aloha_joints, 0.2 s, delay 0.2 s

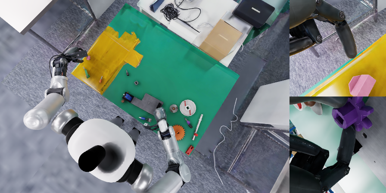R joints -36 -32 69 -87 71 20 -7, 354 -157 41, 29 -16 -94, 57 82 3, 19, tips 70 131 57, 54 126 141, 33 96 74, 11 104 76, -12 113 68. L joints -16 26 37 -59 -62 -36 -14, 371 594 81, 22 -31 -92, -90 -42 -8, 53, tips 54 -120 102, 2 -147 152, -10 -96 73, -31 -98 75, -50 -97 68. Camera 291 -68 1117, 11 7 -99, 59 -80 1
[-0.286, 0.454, 0.654, -1.038, -1.075, -0.620, -0.250, 0.55, 0.054, -0.120, 0.102, 0.002, -0.147, 0.152, -0.010, -0.096, 0.073, -0.031, -0.098, 0.075, -0.050, -0.097, 0.068, -0.632, -0.554, 1.207, -1.514, 1.239, 0.351, -0.119, 0.18, 0.070, 0.131, 0.057, 0.054, 0.126, 0.141, 0.033, 0.096, 0.074, 0.011, 0.104, 0.076, -0.012, 0.113, 0.068]

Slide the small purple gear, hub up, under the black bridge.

[-0.286, 0.454, 0.654, -1.038, -1.075, -0.620, -0.250, 0.59, 0.053, -0.120, 0.101, 0.002, -0.147, 0.152, -0.010, -0.096, 0.073, -0.031, -0.098, 0.075, -0.050, -0.097, 0.068, -0.684, -0.524, 1.255, -1.450, 1.268, 0.289, -0.212, 0.09, 0.070, 0.131, 0.057, 0.054, 0.126, 0.141, 0.033, 0.096, 0.074, 0.011, 0.104, 0.076, -0.012, 0.113, 0.068]
